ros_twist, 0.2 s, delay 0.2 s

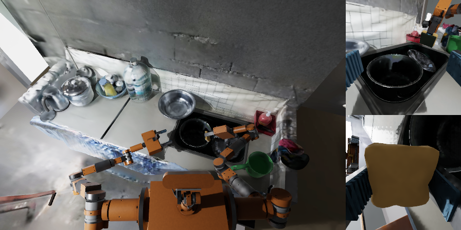R 508 -190 291, 9 83 -55, 16 -56 -81, 54. L 497 95 315, 40 -91 -6, -91 -40 9, 88. Camera -116 37 1493, 56 1 -83, -1 -100 -2

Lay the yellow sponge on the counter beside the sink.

right_twist: {linear: {x: 0.009, y: 0.174, z: 0.104}, angular: {x: 1.01, y: 0.31, z: 0.04}}
right_gripper: {position: 0.044}
left_twist: {linear: {x: 0.025, y: -0.209, z: 0.047}, angular: {x: -0.19, y: -0.19, z: -0.83}}
left_gripper: {position: 0.088}
